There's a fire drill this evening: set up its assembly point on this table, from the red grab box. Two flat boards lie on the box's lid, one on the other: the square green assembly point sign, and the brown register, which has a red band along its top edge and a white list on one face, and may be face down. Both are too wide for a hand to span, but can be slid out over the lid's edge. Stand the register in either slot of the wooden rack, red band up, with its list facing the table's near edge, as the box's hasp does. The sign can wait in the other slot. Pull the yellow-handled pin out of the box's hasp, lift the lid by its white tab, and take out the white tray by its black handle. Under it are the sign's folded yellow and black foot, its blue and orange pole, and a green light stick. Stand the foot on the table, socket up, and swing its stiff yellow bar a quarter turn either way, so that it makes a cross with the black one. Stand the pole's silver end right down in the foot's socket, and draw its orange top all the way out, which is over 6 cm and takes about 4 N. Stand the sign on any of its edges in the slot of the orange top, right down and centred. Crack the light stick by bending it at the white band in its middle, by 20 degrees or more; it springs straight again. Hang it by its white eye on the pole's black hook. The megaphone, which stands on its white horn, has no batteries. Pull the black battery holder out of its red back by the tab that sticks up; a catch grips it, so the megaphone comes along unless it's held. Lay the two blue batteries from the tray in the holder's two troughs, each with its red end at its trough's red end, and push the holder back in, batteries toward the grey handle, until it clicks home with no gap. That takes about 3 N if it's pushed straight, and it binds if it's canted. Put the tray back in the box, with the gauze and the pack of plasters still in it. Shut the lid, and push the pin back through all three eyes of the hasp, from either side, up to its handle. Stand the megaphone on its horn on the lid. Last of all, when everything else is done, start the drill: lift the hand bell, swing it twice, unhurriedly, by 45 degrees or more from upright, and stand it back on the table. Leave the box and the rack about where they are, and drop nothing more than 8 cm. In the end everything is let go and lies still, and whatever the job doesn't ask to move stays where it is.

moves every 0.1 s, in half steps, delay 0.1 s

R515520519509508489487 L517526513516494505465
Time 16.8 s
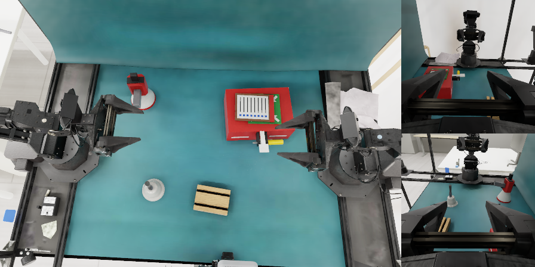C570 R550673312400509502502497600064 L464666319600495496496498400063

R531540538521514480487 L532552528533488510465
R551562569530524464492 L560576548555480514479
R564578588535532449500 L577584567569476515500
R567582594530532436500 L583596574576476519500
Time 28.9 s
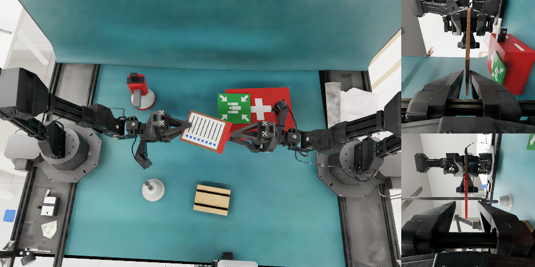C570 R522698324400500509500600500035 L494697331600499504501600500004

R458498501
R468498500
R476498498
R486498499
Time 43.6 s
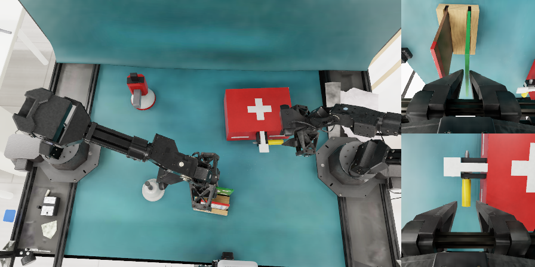C570 R567720328458591498496500600030 L512712287532595495516500599005

L502494500
L502494500
L502494500
L502494500
L500494498
L502494498
L502496500
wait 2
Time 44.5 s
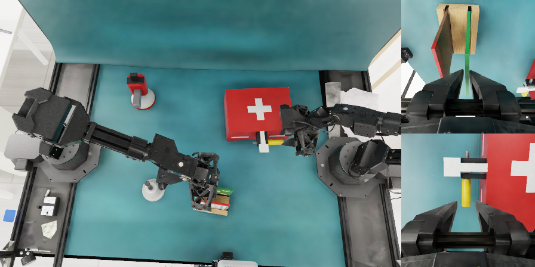C570 R566720328458591498496500600030 L512712287532595495517500599005

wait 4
L500514500
L502526498
L502540502
L496554500
L494554504500498506496
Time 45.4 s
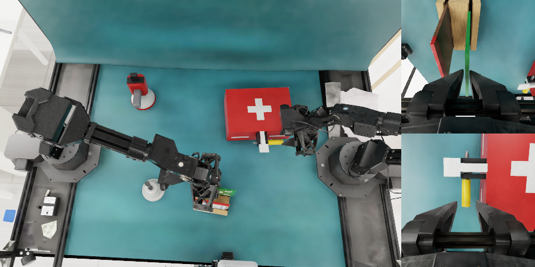C570 R566720328458591498496500600030 L514713286535593493517501599005

L492550503503500508496
L492540503503498508496
L490536503503500508496
L490532505501498508496
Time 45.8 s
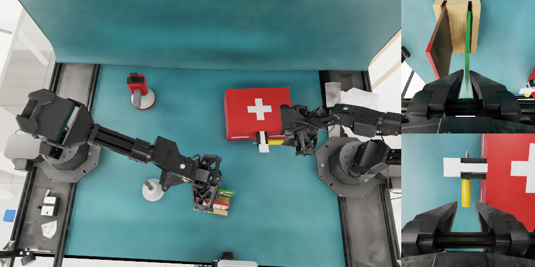C570 R566720328458591498496500600030 L514716286535593494517500599005

L490530503500498506497
L490528501500498506496
L490528503501500508496
L492522503500500506496
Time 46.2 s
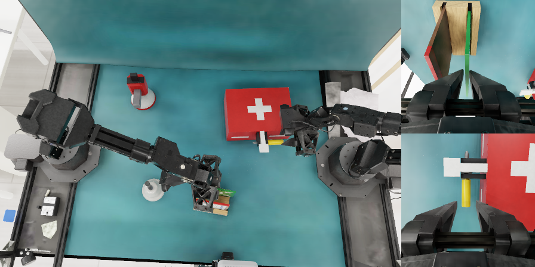C570 R566720328458591498496500600030 L513718286534594494517500599005

L494514502
L496508502
L498504500
hold
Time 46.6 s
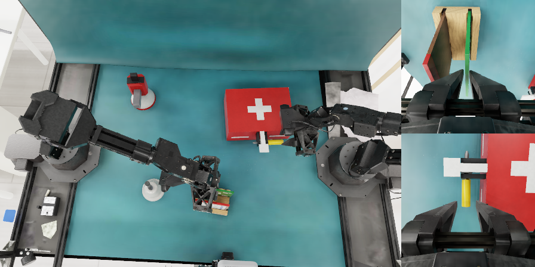C570 R566720328458591498496500600030 L513719287532594494517500599005

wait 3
R490522499
R478544498
R479550493
R491544491
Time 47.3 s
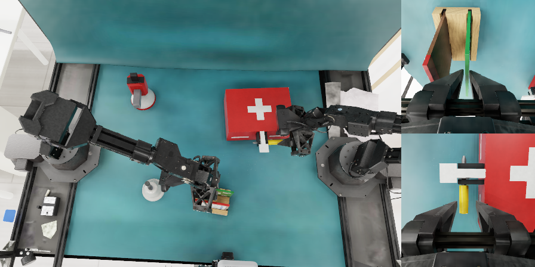C570 R562725329457590499497499600030 L512719287532594494517500599005

R501528492
R508518493
R510512495
R512510495
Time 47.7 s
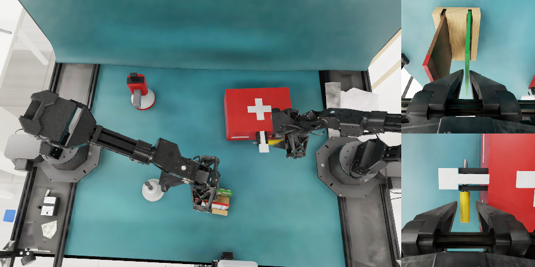C570 R561726329457590499496500600030 L512719287532594494517500599005

R512510495498498498470
R512510495498498498470
R508508497498500498484
R508508497500500498486
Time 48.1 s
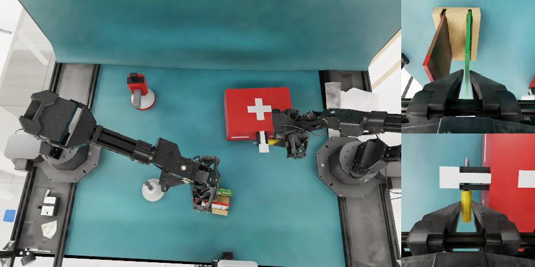C570 R562727328457590498496500600015 L512719287532594494517500599005

R506504500500500498486
R506504500500500498486
R504504500
R504504498
R504504500
R504504500
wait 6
L500500500500500500519
L500500500500500500519
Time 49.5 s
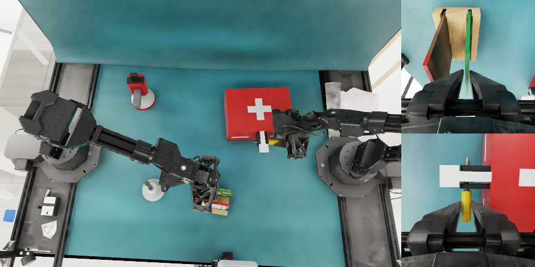C570 R562727328457590498496500600015 L512719286532594494517500599015

R516496501 L490464503500498500513
R532494502500500502490 L478430506498498498500
R542494503 L453416543498482502518
R542496503 L434422583498466506518
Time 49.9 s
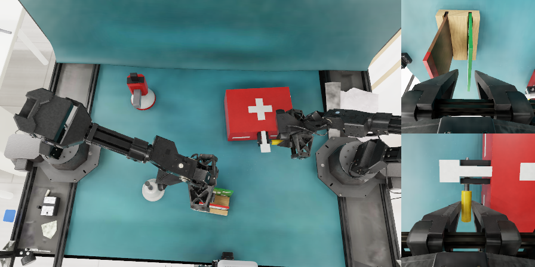C570 R567727328457590498494499600015 L508712288531595494514501599030

R542496503 L420446616497452510510
R540498501 L419460632497444512500
R540498501 L415468634497440512500
R540498497 L413472630497438510500
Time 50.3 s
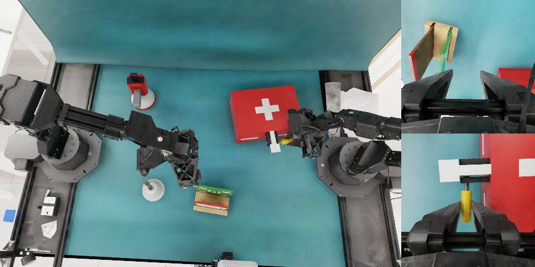C570 R575727329457590499494499600015 L494704308524597501482504598040

R519508461 L413472628497436508500
R497516424500502500490 L413474628497434508500
R454524415499494492490 L411476629497430508500
R422530421497484482490 L411478627497428508500
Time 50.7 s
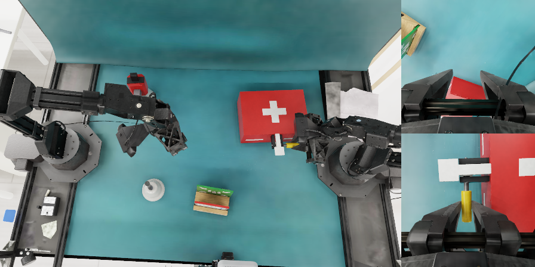C570 R575728321457590500500500600016 L478698332517598508440504580040

R500500500500500500490 L500500500500500500500
R500500500500500500490 L500500500500500500500
R515494509498506502490 L501502490
R504494504 L491498519500490502500
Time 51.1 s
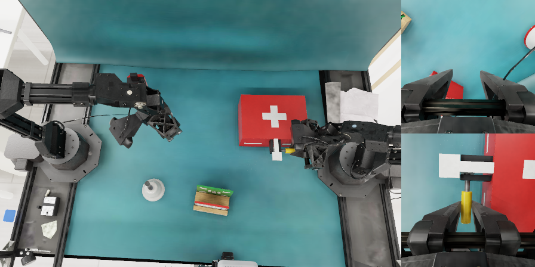C570 R576729321458591500500500600015 L476698333517598508438505578040

R500494504 L497500514500494502500
R494494502 L498502506
R492494503 L498502506
R494494502 L501502508
